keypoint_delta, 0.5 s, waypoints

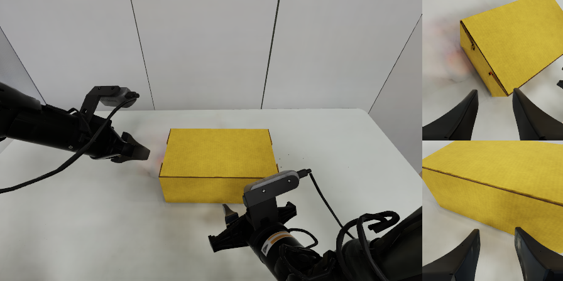R 44 411 244, -34 48 81, 92 -1 39, 39. L -158 327 320, 56 74 38, 78 -30 -55, 39. Camera 491, -1 68 73, 100 2 0

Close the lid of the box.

done
